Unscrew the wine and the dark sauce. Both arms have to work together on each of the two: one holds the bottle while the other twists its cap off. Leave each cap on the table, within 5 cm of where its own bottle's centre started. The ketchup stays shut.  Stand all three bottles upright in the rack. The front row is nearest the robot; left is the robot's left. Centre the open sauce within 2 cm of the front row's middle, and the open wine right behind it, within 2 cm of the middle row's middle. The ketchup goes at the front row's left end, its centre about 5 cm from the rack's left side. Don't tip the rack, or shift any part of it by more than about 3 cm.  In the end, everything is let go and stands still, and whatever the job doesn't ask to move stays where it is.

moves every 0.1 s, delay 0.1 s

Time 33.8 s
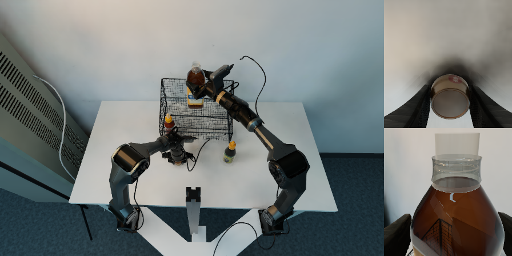C558 R499657408432504573573499568079 L478750356499600500600501494038

R503441483510497511490 L500500500500500500537
R503441483510497511490 L500500500500500500517
R503445484509497510490
R503454486508497508490
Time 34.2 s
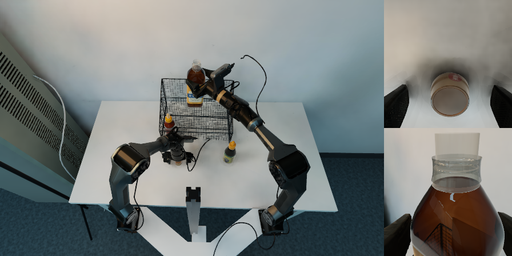C558 R499653407432500573573500568079 L478750356499600500600501494078

R502470490505498505490
R501487495502499503490
R502500503499502501490 L500495500
R504504507498504501490 L500490500
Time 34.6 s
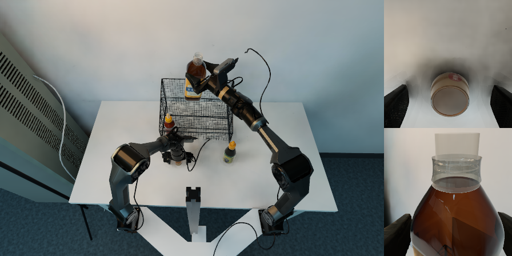C558 R499642404430491571571498570079 L478750356499600500600501494078

R503509508498504501490 L500479499
R502515508499503501490 L501467500
R500519508500502501490 L510459503506506496500
R498521507 L517458505512511493500
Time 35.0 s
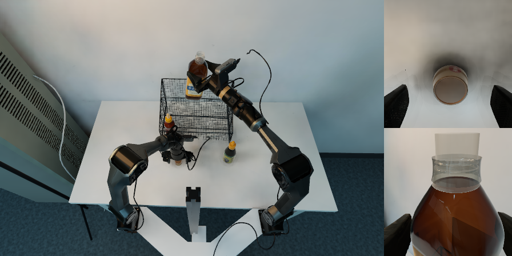C558 R501643406433490574574499567079 L478745356499600499600501494078

R497525506501500502490 L529462507519518489500
R496527504502499503490 L538465507524522486500
R497534504503499503490 L548470507528525482500
R497541504503499503490 L553473507530525480500
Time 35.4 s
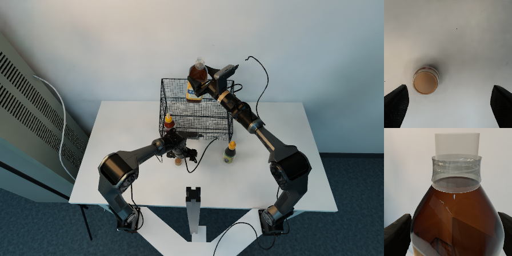C558 R501652408435490575576500565079 L487734357513598517596492474078

R497546503504499503490 L557476506531524478500
R497548503504499503490 L560476506532523477500
R497554505501500501490 L560476504533521476500
R497565509497501499490 L560474502533520476500
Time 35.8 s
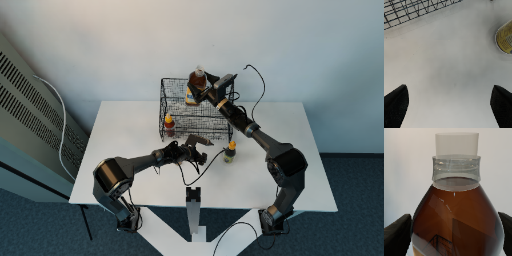C558 R501659407435481573575498566079 L505729357542582538582483446078

R496570511493502496490 L556475500533519477500
R496575512490502494490 L552478499534518478500
R495584514485502491490 L545479498532514479500
R495592515482502488490 L541479497531512480500
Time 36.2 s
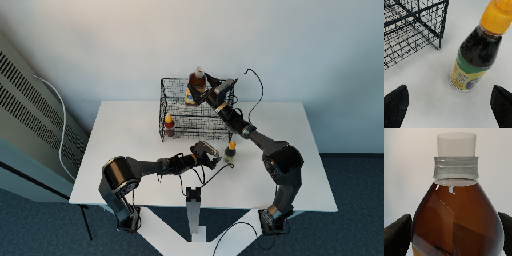C558 R501659406436469571575496566079 L522724356569552549564487424078

R495609516476502483490 L533480499527509483500
R495627517471502479490 L526482501523506485500
R496639517467502477490 L515486501514503489500
R497651517464503475490 L508489501507501493500
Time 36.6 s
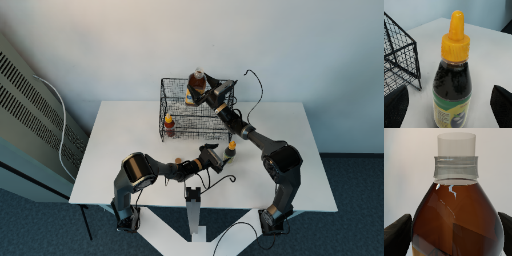C558 R500659405437468570575495566078 L532721355582526552554500416078

R498648517465503475490 L505490501503500496500
R498647517465503476490 L503492500
R499646518465503477490 L503493500
R500646518464503477490 L503493501
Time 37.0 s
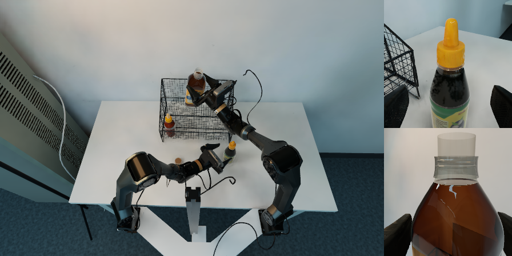C558 R500659405436468570575493565078 L533720355583521552553501415078

R500646518464503477490 L503493502
R500646518464503477490 L503493502
R500646518464503477490 L502493502
R500646518464503477490 L502493502
R500646518464503477490 L502493502
R500646518464503477490 L502494502
R500646518464503477490 L502493502
R500646518464503477490 L502494502
R500646518464503477490 L502494501
R500646518464503477490 L502494502
R500646518464503477490 L502494501
R500646518464503477490 L502494501
R500646518464503477490 L502494502
R500646518464503477490 L502494502
R500646518464503477490 L502494501
R500646518464503477490 L502494502
R500646518464503477490 L502494501
R500646518464503477490 L502494502
R500646518464503477490 L502494502
R500646518464503477490 L502494502
R500646518464503477490 L502494502
R499596515476502486490 L502494502
R499547512488501494490 L502495501
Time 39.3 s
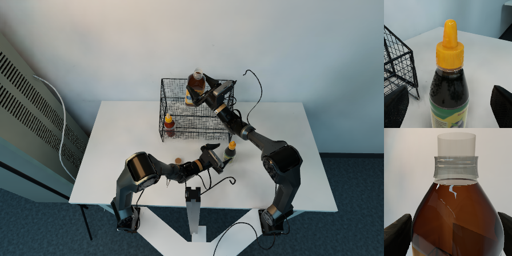C558 R500659405436468570575493566078 L533720355583521552553501415078

R500516505496500500490 L502496501
R502487499503499504490 L501497500
R505463490509498508490 L501498500
R508439481515497511490
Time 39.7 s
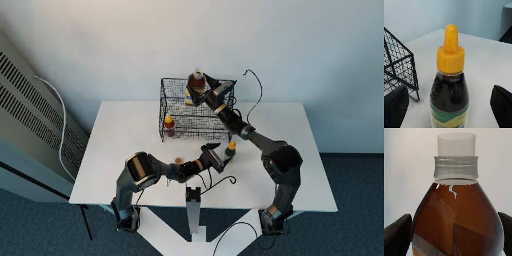C558 R500659405436468570575493565078 L533719355583520552553501415078

R509433479515497511490
R510432478513496510490
R506445483506496505490
R502464490498496499490
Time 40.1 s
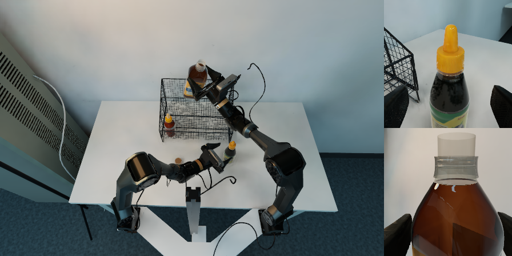C558 R501644402438457566575493566078 L533719355583520552553501415078

R496486498490497492490
R492502505484498488490
R491511508482500487490
R492514508483501488490
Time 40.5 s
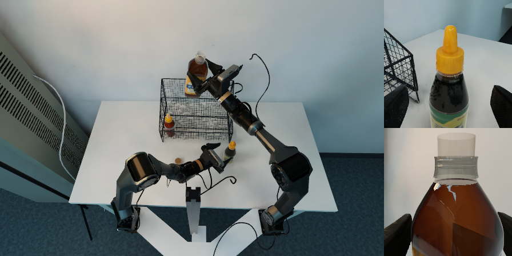C558 R501639403434471570574495568078 L533719355583520552553501415078

R494510504487502492490
R495504501492501495490
R495496496497499498490
R496490494
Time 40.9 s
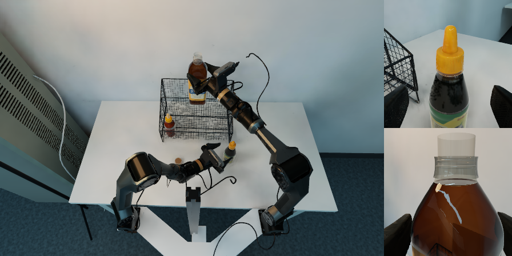C558 R500646406436491576577499564078 L533719355583520552553501415078

R497489494502498501490
R497489494502498502490
R497490494502498501490
R498490495502498501490
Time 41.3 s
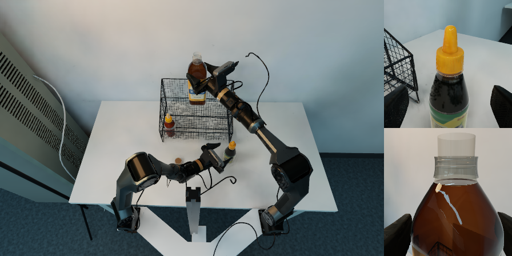C558 R500646406435492576576499565078 L533719355583520552553501415078

R498490495502498501490
R498490495503499501490
R498491495503499501490
R498491495503499501490
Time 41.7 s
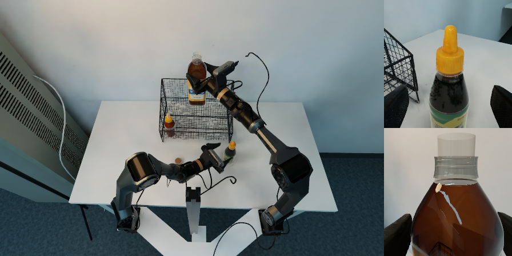C558 R500645406435492576576500565078 L533719355583520552553501415078

R499491495
R498492495
R498492495
R498492496
R498492495
R499494497 L504503503
R499497499502499502490 L509506506
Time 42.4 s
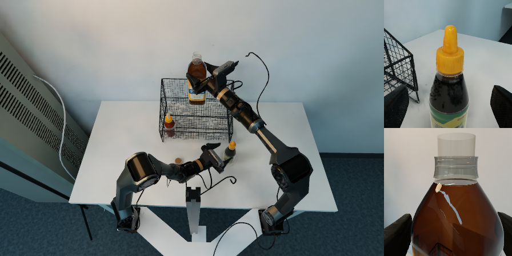C558 R500645406436491576576499565078 L534718355583519552553501415078

R499505502503499502490 L515512510
R499513503503499503490 L518518513
R498524504503498502490 L518519513
R497533506502498502490 L517518512
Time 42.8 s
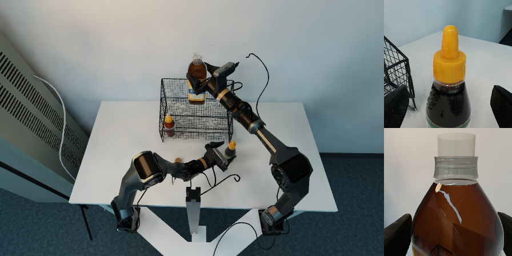C558 R500646406436489576576499565078 L539721358583518552553501415078

R498535507 L512515509
R498531505 L508513506
R498520502503499501490 L503510504
R499510500504499502490 L501509502
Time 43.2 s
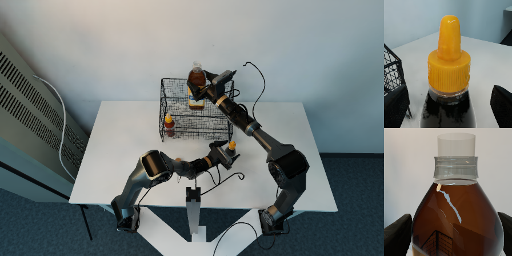C558 R500659408436491576576500565078 L543723361583517553553500415078

R498499498504498503490 L499509501
R498494497504498504490 L499509500
R498493497504498503490 L499509500
R498494497504498503490 L499509500
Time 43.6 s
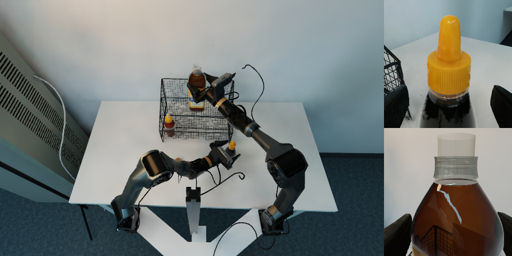C558 R500661408436491576577500564078 L544723361583517553553500415078

R498495497504498502490 L498509501
R498495497503498502490 L498509501
R498496497503498502490 L499508500
R498496497503498503490 L499506500
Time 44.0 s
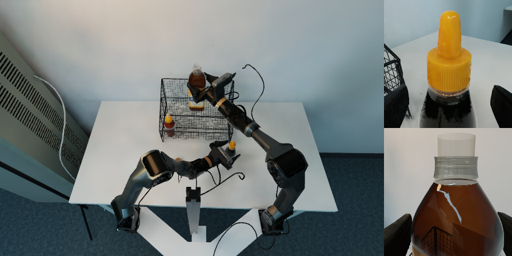C558 R500661408436490576577499564078 L543724361583518552553500415078

R498496497503498503490 L499506500
R498496497503498502490 L499506500
R498496497503498502490 L499506500
R498496497503498502490 L499506500
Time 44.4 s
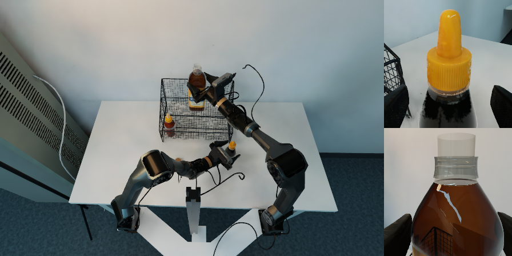C558 R500661408436490576577500564078 L543724361583518552553500415078

R498496497503498502490 L500505499
R497496497503498502490 L500504500
R498496497503498502490 L500504500
R498496497503498502490 L500504500
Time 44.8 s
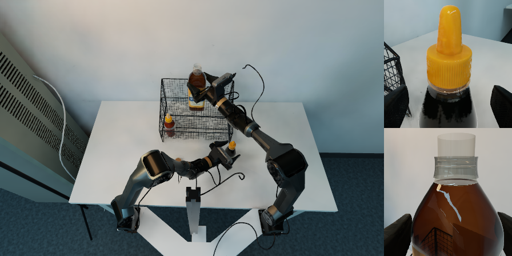C558 R500660408436489576577500564078 L543724361583518552553500415078

R498498498502498501490 L500503499
R498498498 L500503499
R498499498 L500503500
R498499498 L499503500
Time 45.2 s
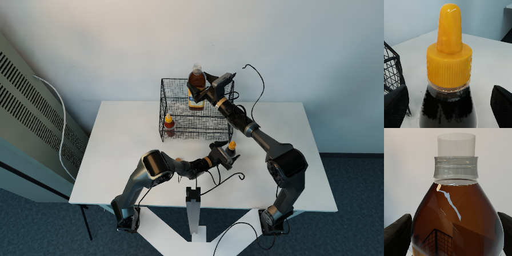C558 R500660408436489576576499565078 L543725361583519552553500415078

R498499498 L499503500
R498499498 L500503500
R498499498 L500503500
R498499498 L500503499
R498499498 L500503500
R499499499 L500503500500501500460
L499503500500501500460
L500502500500500500460
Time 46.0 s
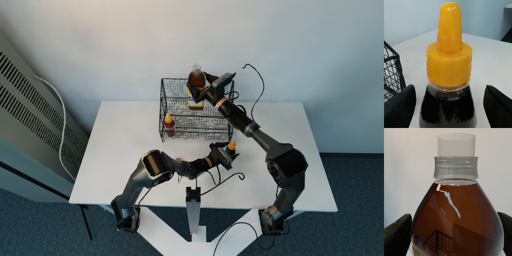C558 R500659407435487575576499565078 L543725361583519552553501415056

L500501499500500500460
L500501499500500500460
L499501500500500500460
R501503502 L500500499502500502490
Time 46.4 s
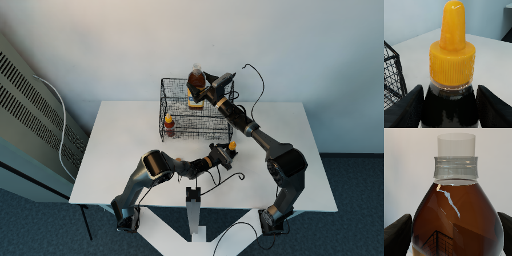C558 R500659408435487575575499566078 L543725361583519552553501415049

R502505503500501500490 L502499497505500504490
R502511505 L505499493510500507490
R501516506 L507498490513499509490
R501525505 L508498489514499511490
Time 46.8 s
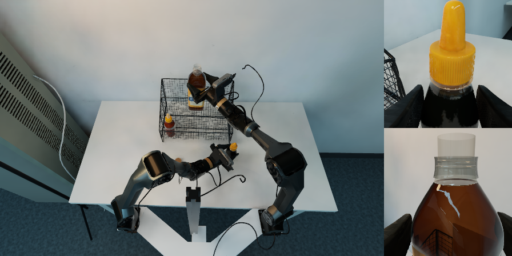C558 R500661408435487575575499566078 L544725359583518553553508415049

R501531504 L508498489514499511490
R501540503 L507499490512499509490
R502546502 L506499491511499508490
R502549501 L503499495507499504490
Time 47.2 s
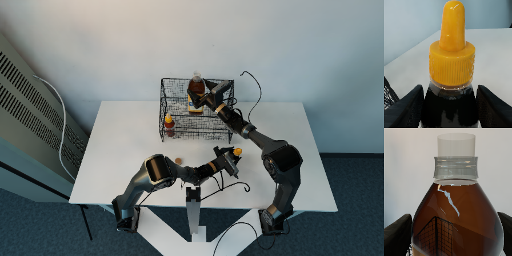C558 R500672409434488574575499566078 L547725355581519556550527418049

R502549500 L501499499504499502490
R502544500
R502538500502500501490 L500498501
R502528500502498501490 L500498501
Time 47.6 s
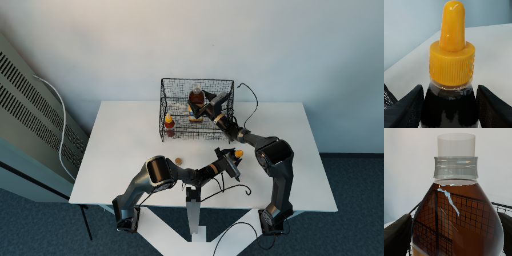C558 R500690409434489574575500566078 L548725354580519557550532419049

R501521500502497500490 L500498502
R501515500501499499490 L500498502
R500512499500501499490 L500498501
R500512499499503498490 L500498501
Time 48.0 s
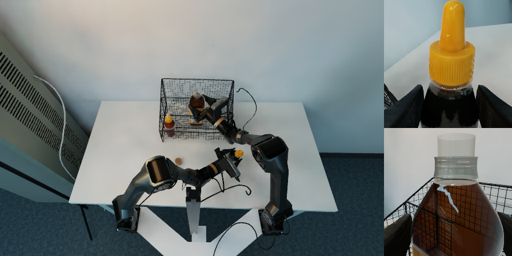C558 R501696409433488573574500567078 L548725354580519557550532419049

R501515500498504497490 L500498502
R500515500498504497490 L500499502
R500514500498502497490 L500499502
R501514500497502496490 L500498502
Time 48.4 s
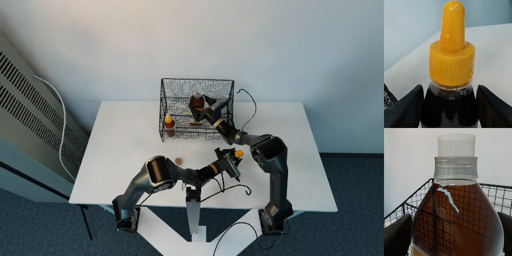C558 R501696409435487575576500565078 L548725354580519557550532419049

R500515499497501496490 L500498502
R500515499497501496490 L500498502
R500514500497501496490 L500499502
R501514500497501496490 L500498501
R501515500497501497490 L500498501
R500514499497501497490 L500499501
R500515499497501496490 L500499501
R500515499497501496490 L500499501
R501514500497501496490 L500499501
R501514500497501496490 L500498501
R500515499497501496490 L500498501
R500515499497501496490 L500498501
R500514499497501496490
R500514499497501496490
R500515499497501496490
R500515500497501496490
R501515500497501496522
